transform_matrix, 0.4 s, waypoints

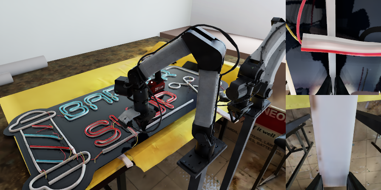R 19 -58 20, 0 1 -100, -12 -99 -1, 30. L 232 326 48, -6 -2 -100, 100 0 -6, 6. Camera -219 720 571, 64 -56 -52, -66 -75 0
right matrix: 0.993 -0.115 0.001 0.019 -0.115 -0.993 0.007 -0.058 0.000 -0.008 -1.000 0.020; gripper: 0.030
left matrix: -0.001 0.998 -0.061 0.232 1.000 0.000 -0.018 0.326 -0.018 -0.061 -0.998 0.048; gripper: 0.006

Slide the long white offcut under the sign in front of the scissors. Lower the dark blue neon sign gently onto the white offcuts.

right matrix: 1.000 0.028 -0.003 0.099 0.028 -1.000 -0.007 -0.103 -0.003 0.007 -1.000 0.020; gripper: 0.000
left matrix: 0.008 0.998 -0.058 0.234 1.000 -0.008 -0.003 0.328 -0.004 -0.058 -0.998 0.055; gripper: 0.000
